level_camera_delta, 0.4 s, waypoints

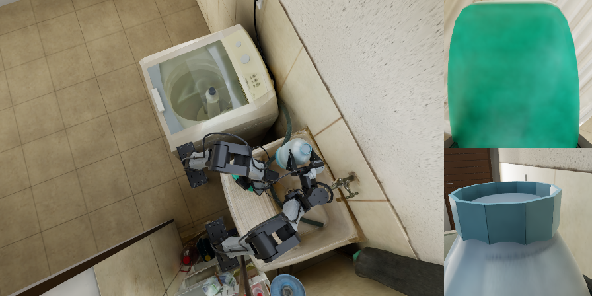R 304 857 167, -20 -5 98, 98 3 21, 77. L 107 1133 72, -18 98 -10, -60 -19 -78, 57. Camera 1233, 0 98 20, 100 0 0

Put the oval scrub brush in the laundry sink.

R500500500500500500464 L501527488497498500490
